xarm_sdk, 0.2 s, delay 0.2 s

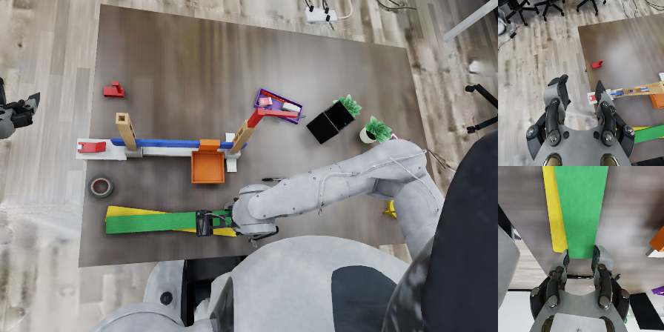R 197 23 22, 0 0 -100, 100 3 0, 44. L 434 490 270, 82 -16 -56, -19 -98 0, 47. Camera 141 208 875, 24 -26 -94, -6 -96 26
right.set_servo_cartesian([196.6, 23.3, 21.6, 179.9, -0.2, 91.6])
right.set_gripper_position(309)
left.set_servo_cartesian([433.7, 490.4, 270.5, 179.8, -56.1, -10.6])
left.set_gripper_position(330)

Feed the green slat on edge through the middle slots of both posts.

right.set_servo_cartesian([196.6, 23.0, 47.6, 179.9, -0.2, 91.8])
right.set_gripper_position(0)
left.set_servo_cartesian([433.7, 490.4, 270.5, 179.8, -56.1, -10.5])
left.set_gripper_position(331)
